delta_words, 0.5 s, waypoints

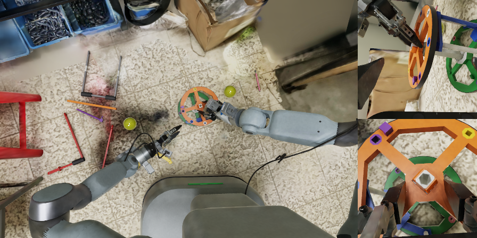R 193 957 105, -49 83 27, 47 -1 88, 46. L 91 942 -3, 81 17 56, 0 96 -29, 100. Camera 1105, 9 100 5, 100 -9 0

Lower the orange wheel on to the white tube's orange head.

R down 6 away 1 tipaway 0 close 46 L right 0 close 1
